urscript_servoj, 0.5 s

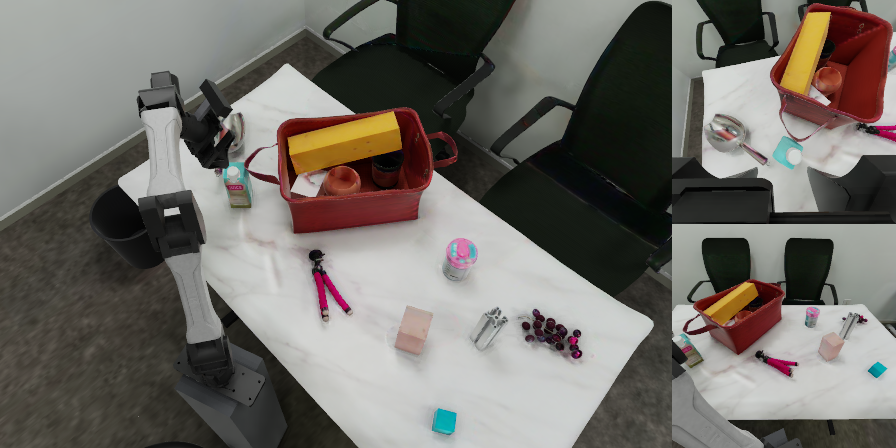R joints 37 124 132 -82 37 65, 402 214 193, 54 -34 -77, -55 -83 -2, 74. Camera -206 -383 1181, 48 23 -85, 43 -90 0
servoj([0.6443, 2.1641, 2.3094, -1.4291, 0.6414, 1.1367])
rq_move(0)

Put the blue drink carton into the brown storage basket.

servoj([0.6634, 2.2751, 2.4175, -1.4996, 0.6604, 1.1967])
